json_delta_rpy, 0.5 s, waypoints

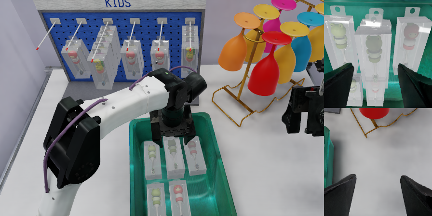R 256 -298 274, 85 7 -53, 9 -100 0, 66. L 308 2 91, 23 4 -97, 14 -99 -1, 69. Camera -122 -4 751, 65 5 -76, 2 -100 -4

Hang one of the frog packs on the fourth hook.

{"left": {"position": {"x": -0.2, "y": 0.5, "z": -5.3}, "rotation": {"roll": 0.6, "pitch": 0.2, "yaw": 0.0}}}
